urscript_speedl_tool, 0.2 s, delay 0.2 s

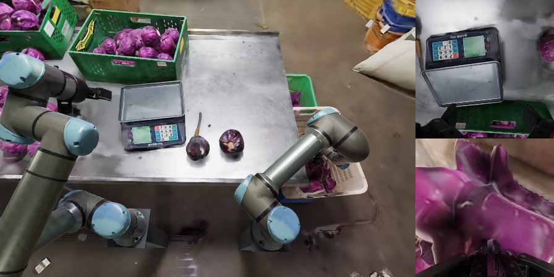R 689 1390 570, -8 96 -28, -58 19 79, 9. L -390 609 501, 3 87 48, -100 1 4, 88. Camera 1032, 0 87 48, 100 0 0

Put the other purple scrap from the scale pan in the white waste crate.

speedl(in_tool([-0.001, 0.001, -0.004, 0.00, 0.00, 0.00]), a=5) # right
rq_move(255) # right
speedl(in_tool([0.000, 0.000, 0.000, 0.00, 0.00, 0.00]), a=5) # left
rq_move(0) # left
